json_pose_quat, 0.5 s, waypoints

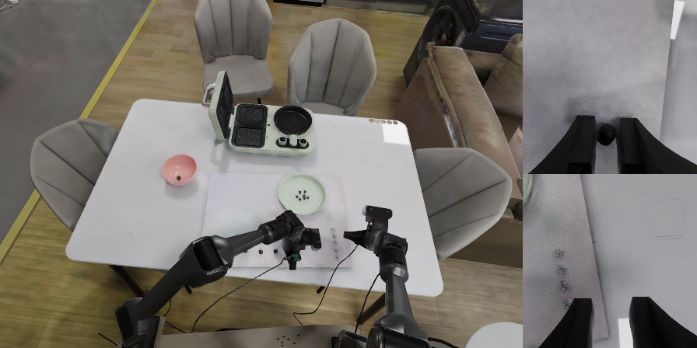R 303 -340 145, 47 -5 -88, -11 -99 0, 23. L 273 -128 23, -2 -13 -99, -100 -8 3, 12. Camera -99 -29 1029, 56 3 -83, 9 -100 3
{"right": {"position": [0.303, -0.340, 0.145], "rotation": [0.013, 0.968, -0.051, 0.246], "gripper": 0.023}, "left": {"position": [0.273, -0.128, 0.023], "rotation": [0.054, 0.735, -0.675, 0.039], "gripper": 0.012}}

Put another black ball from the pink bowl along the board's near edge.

{"right": {"gripper": 0.022}, "left": {"position": [0.280, -0.132, 0.035], "rotation": [0.058, 0.734, -0.675, 0.060], "gripper": 0.009}}
